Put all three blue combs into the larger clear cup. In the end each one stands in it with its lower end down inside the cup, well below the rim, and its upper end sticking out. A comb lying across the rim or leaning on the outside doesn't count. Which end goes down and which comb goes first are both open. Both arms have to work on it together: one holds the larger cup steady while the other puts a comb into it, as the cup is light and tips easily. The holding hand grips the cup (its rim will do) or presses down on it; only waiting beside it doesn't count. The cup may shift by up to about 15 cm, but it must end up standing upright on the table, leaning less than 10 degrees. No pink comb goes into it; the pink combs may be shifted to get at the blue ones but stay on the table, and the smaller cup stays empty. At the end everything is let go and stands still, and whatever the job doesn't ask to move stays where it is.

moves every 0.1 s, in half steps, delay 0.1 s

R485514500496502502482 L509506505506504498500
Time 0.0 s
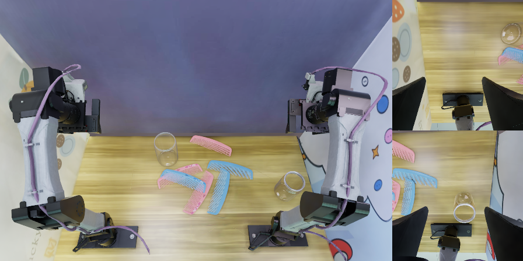C557 R591665359497589546600504498087 L415662359502588548600499498087

R471528499490504502482 L517512510508508494500
R452544498486506503490 L529518512516514491500
R441550498484510504500 L541514511523520488500
R446544496486514503500 L545506505523522488500
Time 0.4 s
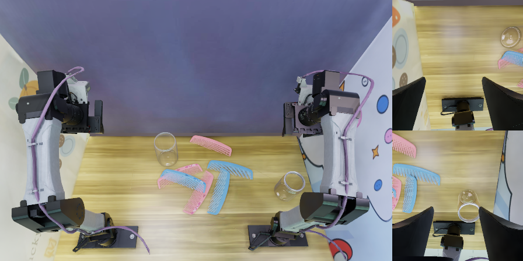C557 R584672358494592538600507499070 L417667363506585552600496495087

R448542495488516503500 L549506504523524486500
R446546496486518502500 L551512507523524486500
R439554493484518502500 L553518508524526486500
R460536497490516502500 L542508502517520489500
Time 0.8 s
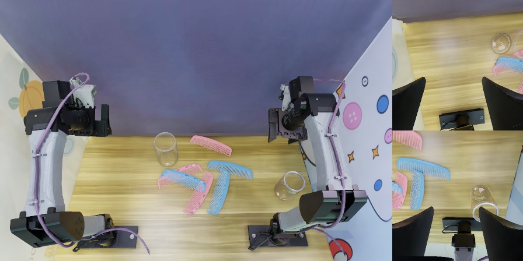C557 R574680357494595530600508495070 L423671365516578561598492485087

R461540499489518500500 L540506498517520489500
R454546499489518500500 L544508506523522486500
R439558495483516501500 L550516505524524486500
R457542496487516501500 L540508498517520489500
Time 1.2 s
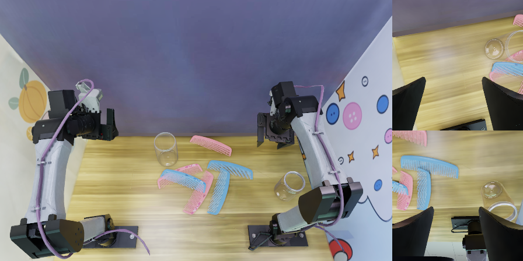C557 R566688356495597522599508490070 L427675367525571566596489476087

R458542498489516500500 L542508496517520489500
R454544498489518500500 L544510501521522487500
R441558494485518500500 L551516498524526486500
R457544496488516498500 L541508494517520489500
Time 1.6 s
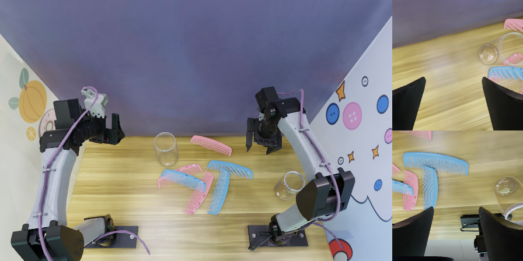C557 R558695355495599515598507484070 L432680369533563570594487468087

R459544495488516498500 L542508491515522489500
R453546496491516499500 L544508497521522489500
R442560491487516499500 L550516496524526486500
R459546491488514498500 L539510490515520489500
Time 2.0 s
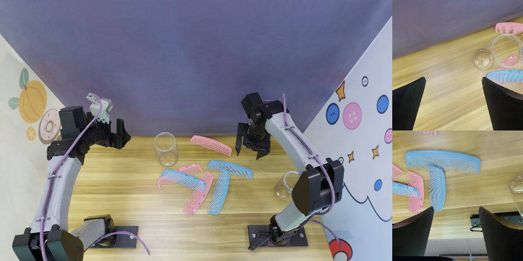C557 R551703354496600509598506479069 L437684369542554573590486459087

R460546493490516498500 L540508488514522488500
R455552495491516499500 L543508493519524488500
R444566491489516500500 L549514488521526487500
R461550490489514500500 L540508486513522490500
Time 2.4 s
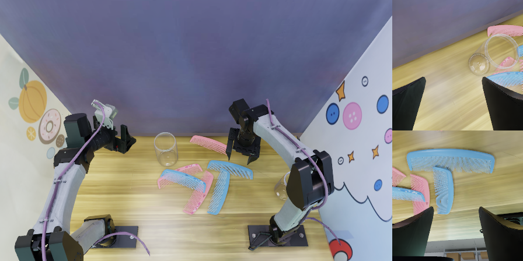C557 R544712353498600504596503474069 L441688370551545573585486450087

R466552490491514499500 L539508484513522490500
R465560495496512500500 L541504490519524488500
R463578489493512499500 L546514485521526487500
R477584486491510499500 L552522479520530485500
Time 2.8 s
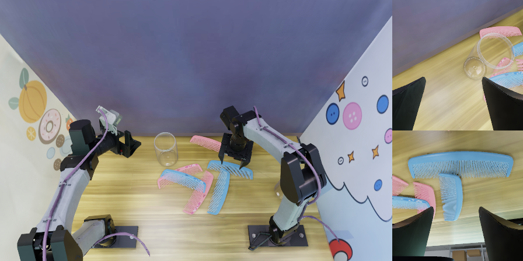C557 R539722352498600501595503470069 L446691369559537572580487441087

R487582490493508499500 L557526475522534485500
R494552492496506500500 L559526469520538485500
R494524492 L559528465518540486500
R494506496 L556532464514540488500
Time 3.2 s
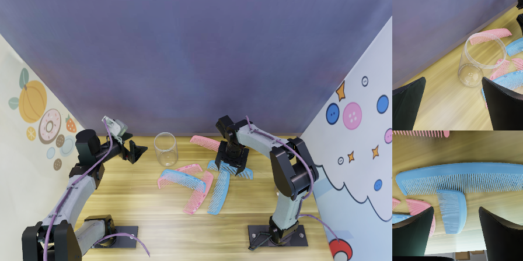C557 R538732351499600498594501467069 L453696368571522567569495428087

R493502499 L554532463513540488500
R493502499 L546526466509536490500
R493502499 L541522468507532491500
R493502499 L532512472505524491500
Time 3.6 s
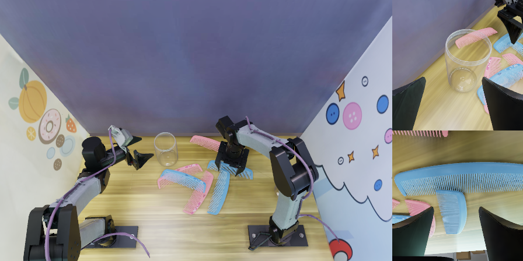C557 R538732351498600499594501466069 L459700365582513556557500418087

R495502498 L526510474501520493500
L523498486500516496500
L521488493500512496500
L517482499501510497500
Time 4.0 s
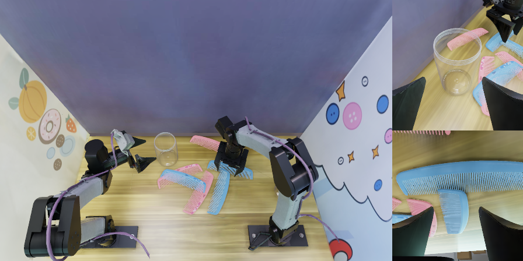C557 R537732351498600499594502466069 L461702363585511551551500414087

L515476505504508498500
L515472509506508498500
L514466514508508499500
L515464515510508498500
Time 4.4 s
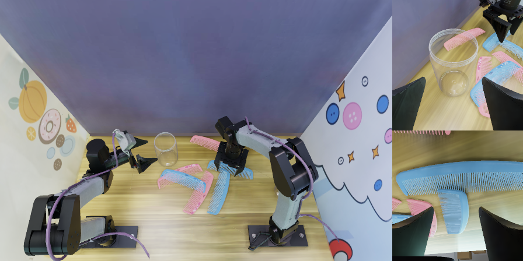C557 R537732351498600499594502466069 L463701363586511549550499413087

L515460515510508498500
L513468512508508499500
L511468511508506499500
L509474507506506498500
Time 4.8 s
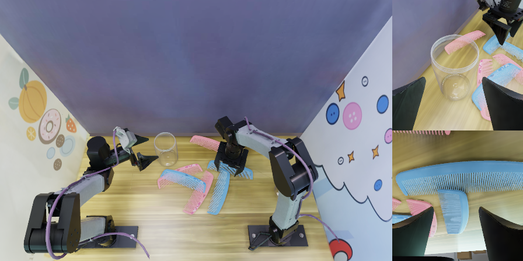C557 R537732351498600499594502466069 L464700364587510548549501413087

L508476508506506498500
L507476506506506498500
L507474506506506498500
L506478504506504498500
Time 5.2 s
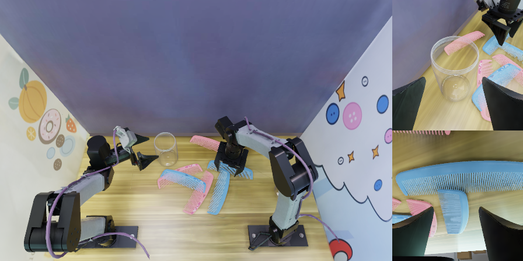C557 R537732351498600499594502466069 L464698365588509547547502412087

L505486502
L503494501
L501496502
hold
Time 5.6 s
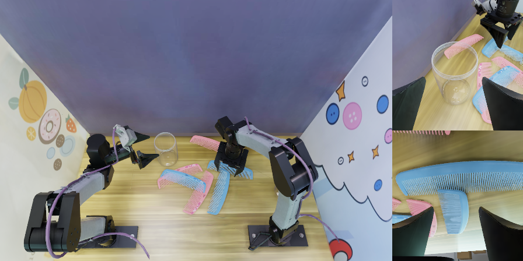C557 R537732351498600499594502466069 L465697365588508546546502411087

hold
hold
R497506497 L506500504500502500500
R491514495 L512500508498504501500
R491522493 L517502510498506501500
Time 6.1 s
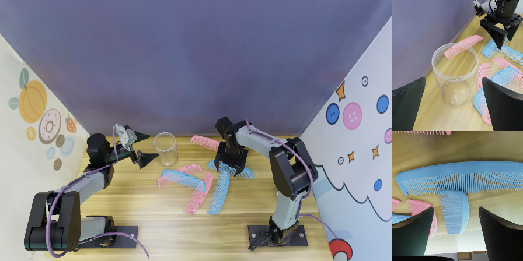C557 R537733351498600499594502467069 L465696365589508545545502411087

R493524494 L519502509498506501500
R498522496 L519506509496506502500
R499518498 L520504511496506502500
R500512500 L520504511496506502500
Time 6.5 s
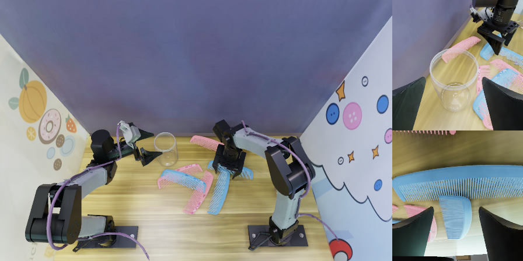C557 R536737350498600499594502467069 L469696367591508541541502409087

R500508500 L520506511496506502500
L519508509496506502500
L518508508496506502500
L518508506498506501500
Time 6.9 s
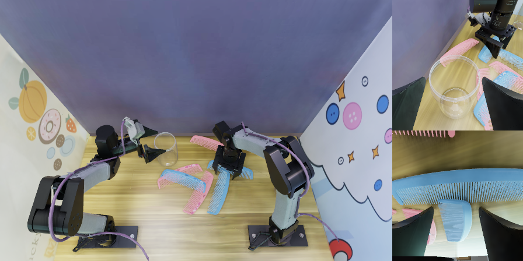C557 R536738350498600498594501467069 L473696369592509538538501407087

L518506506
R500500500500502500465 L515508505498504501500
R500500500500502500465 L513504505498504501500
R498480501502500499481 L511504506
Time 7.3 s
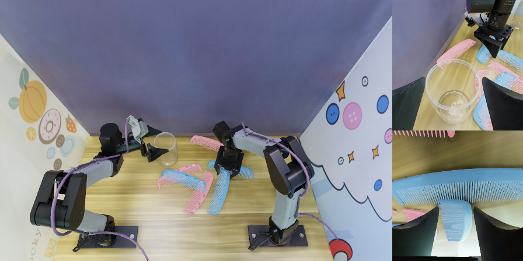C557 R536738350498600498594501466048 L475697370593509535535500406087

R496462502503496501487 L510506504
R485434511511488506487 L505506502
R471408525525480513487 L502506504
R456388540538470523490 L499504503
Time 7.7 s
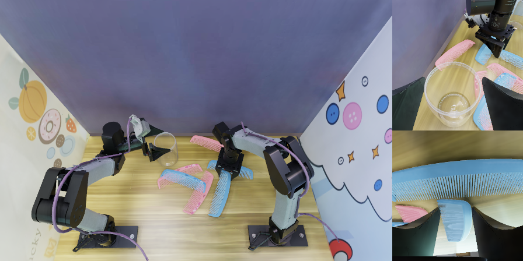C557 R535735348499600497595500469048 L477697370594509533533500406087

R452378541542464528490 L499504503
R465406532531472522490 L499504503
R465412525530470520490 L499502503
R461406525531466522490 L499502503
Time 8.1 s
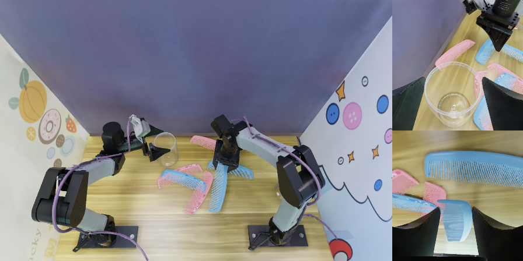C557 R531724351490599510598512482048 L477697370594509533533500406087

R450388531537460528490 L499504503498500501486
R444374536542458533490 L499502503498500501486
R459400528534468525490 L499502503498500501489
R462404522531468524490 L498502501498500501489
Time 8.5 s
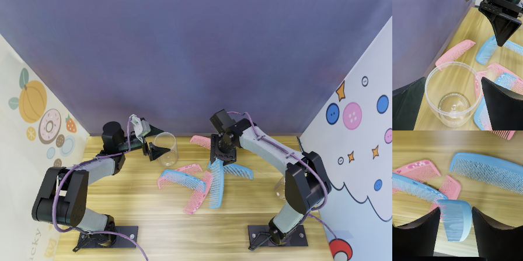C557 R524713355476595521597524501048 L477697370594509533533500406085

R457400522531466524490 L498502501500500500489
R461406520529472523490
R457394522534470525490
R455388521537466526490
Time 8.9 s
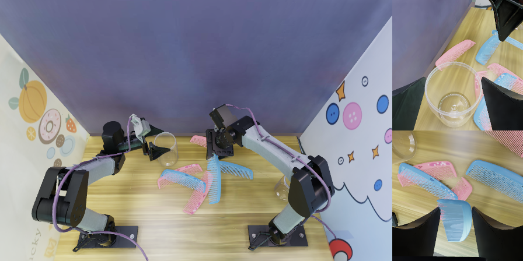C557 R520706357466591525594531515048 L477697371594509533533500406085

R460398519533472523490
R459392517533470523490
R457386518536466524490
R463396515533472523490
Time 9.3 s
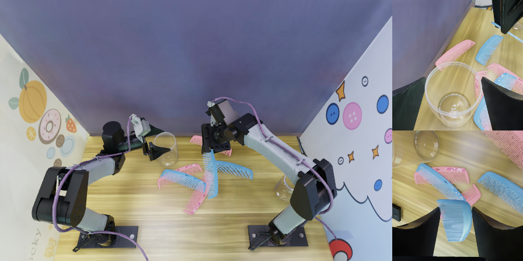C557 R514697360455584530588536531048 L477697371594509533533500406085

R460392512534468525490
R457386511536466524490
R463394511533472523490
R459392510536468524490
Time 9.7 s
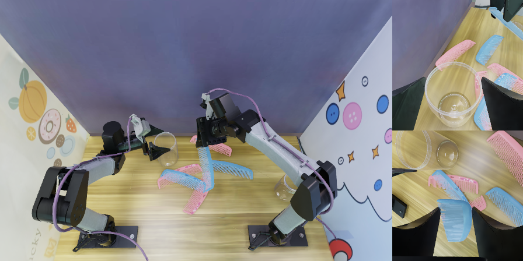C557 R507687362443575534580539546048 L477697371594509533533500406085

R458390509536466524490
R466400507533472521490
R462400507533470523490
R459402506533466523490
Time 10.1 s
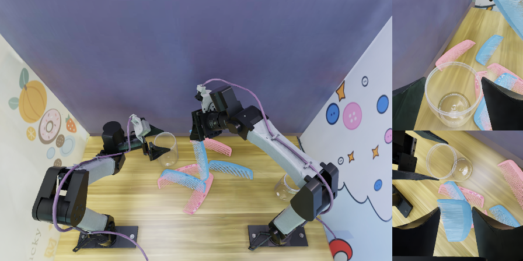C557 R502678364434566534570539559048 L477697371594509533533500406085

R450390510540462529490
R448392511542458528490
R451410507539458525490
R451416507539458525490
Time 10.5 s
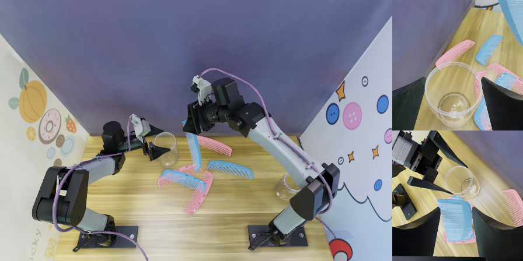C557 R494665367420550532553536577048 L477697371594509533533500406085

R453420506539458525490
R457420505539458525490
R461426505539458525490
R463430504540458524490
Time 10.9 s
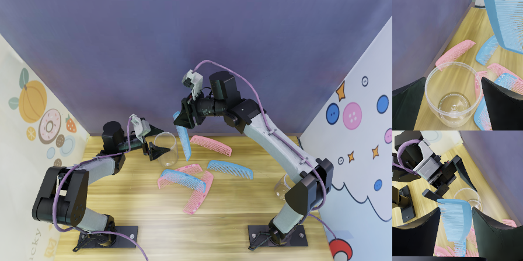C557 R486658369409534523533527591048 L477697371594509533533500406085

R464436502540458524490
R468440502540462524490
R483450501531472517490
R489454500528476515490
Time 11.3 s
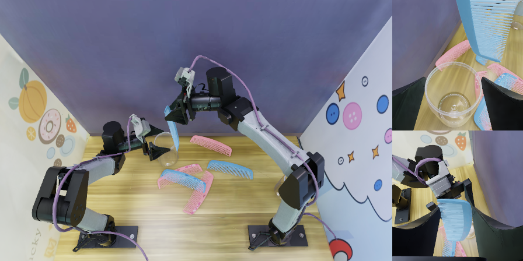C557 R479654370403521510513515598048 L477697371594509533533500406085

R489452505528478515490
R490452506528480515490
R496458506522486512490
R498458505519490509490
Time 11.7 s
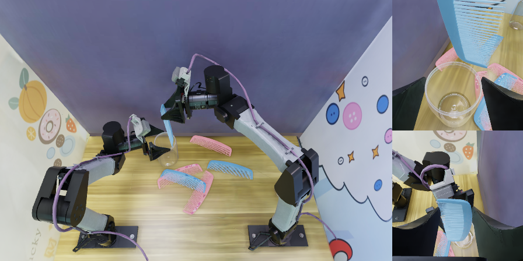C557 R476652370401516502503507600048 L477697371594509533533500406085

R498456505516492508490
R496454506516492508490
R496456506516492508490
R498460505514494507490
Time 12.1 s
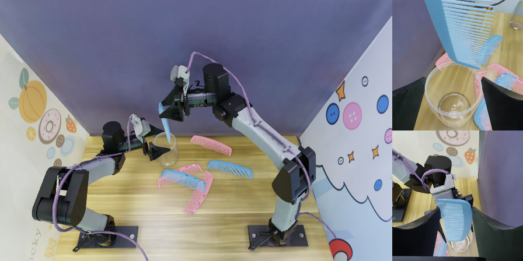C557 R474650370401514499500504600048 L477697371594509533533500406085

R502464504514496507490
R505466502511498506490
R505466502511498506490
R505468502510498504490
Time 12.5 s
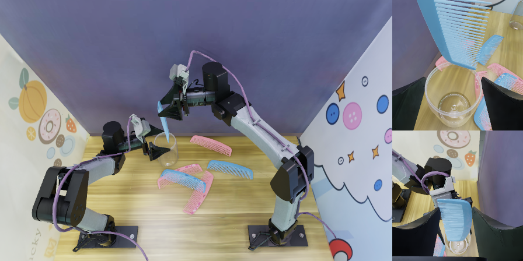C557 R474649371401513499499503600048 L477697371594509533533500406085

R506468504510498504490
R505474502509498505490
R505486502
R505496502
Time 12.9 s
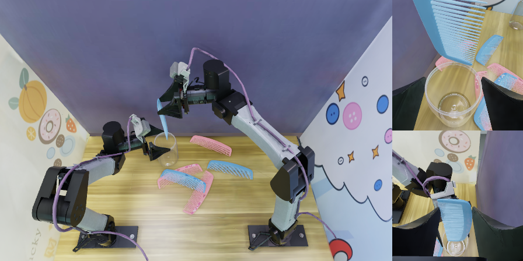C557 R474646370401511497497499600048 L477697371594509533533500406085

R506496504
R503496503
R503496501
hold
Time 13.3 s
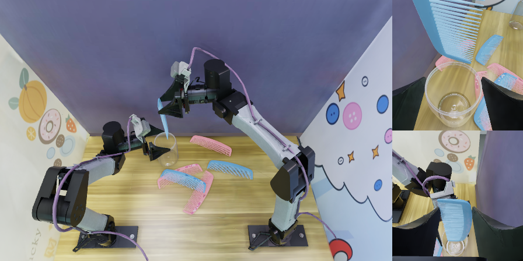C557 R474646371401511497497499600048 L477697371594509533533500406085

hold
hold
R500514500
R498528501
R499564498495502498490
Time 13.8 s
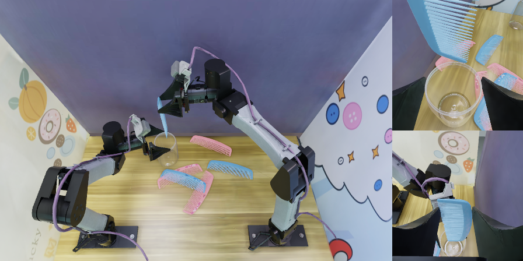C557 R474645371400509498497496600048 L477697371594509533533500406085

R504590494492502497490
R508596488491502495490
R511586480494502496490
R513560479
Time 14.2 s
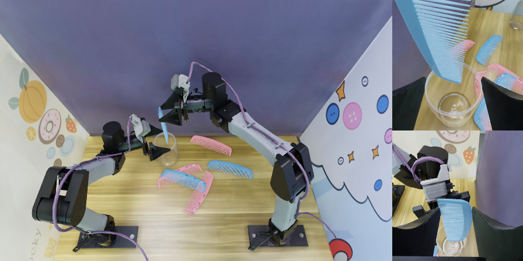C557 R473663372401511497497498600048 L477697371594509533533500406085

R511556478498502494490
R508562482499502492490
R504556483501502491490
R501560487502502490490
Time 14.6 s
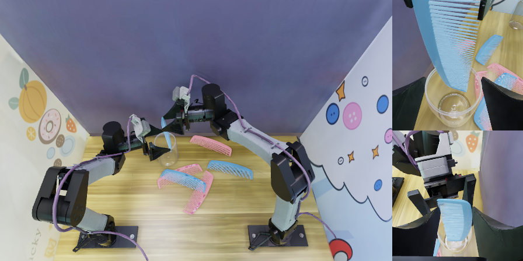C557 R474673371401514497498501600048 L477697371594509533533500406085

R500560489503502492490
R498564490501502491490
R496564491498502490490
R494554492499502492490
